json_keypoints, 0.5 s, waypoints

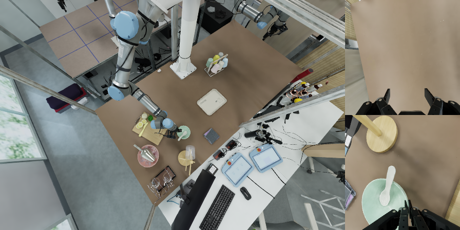R 590 -613 72, 23 19 -95, -74 -60 -30, 6. L 447 815 275, -3 15 -99, -20 -97 -14, 88. Camera 701 -768 1222, -23 19 -95, 64 77 0
{"right": {"points": [562.1, -635.4, 186.3, 599.6, -605.3, 75.6, 580.5, -620.6, 68.0]}, "left": {"points": [450.6, 796.6, 393.8, 436.2, 762.6, 267.5, 457.5, 867.5, 283.2]}}

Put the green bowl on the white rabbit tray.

{"right": {"points": [536.0, -452.5, 198.1, 571.5, -424.3, 86.5, 556.6, -436.3, 80.6]}}
